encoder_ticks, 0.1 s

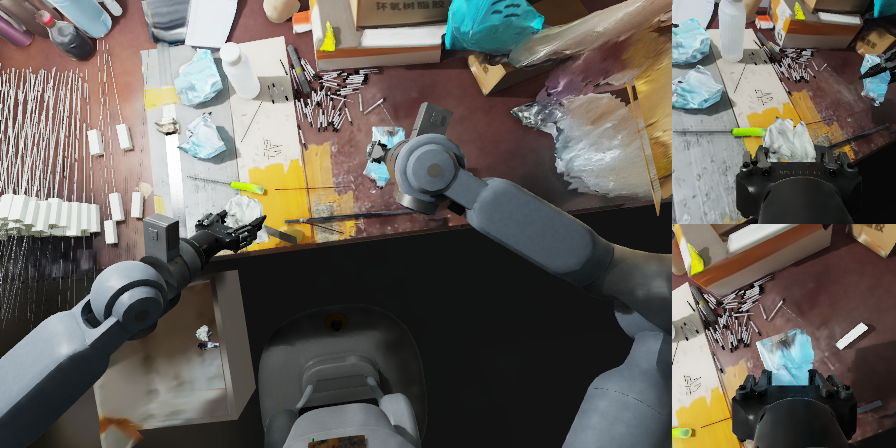R joints 2 45 -42 99 144 -11 75, 540 -156 828, 33 7 -94, -40 -89 -20, 44. L joints 5 -21 47 -118 -105 32 -24, 453 122 839, 43 -47 -77, -41 -86 30, 60. Camera 334 -26 1646, 9 -2 -100, -13 -99 1
2075,2563,1569,3177,3682,1924,2901,44,2107,1804,2583,703,853,2408,1778,60

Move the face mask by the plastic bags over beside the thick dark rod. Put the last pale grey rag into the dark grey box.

2050,2607,1538,3164,3641,1927,2874,38,2117,1908,2584,729,930,2421,1962,53
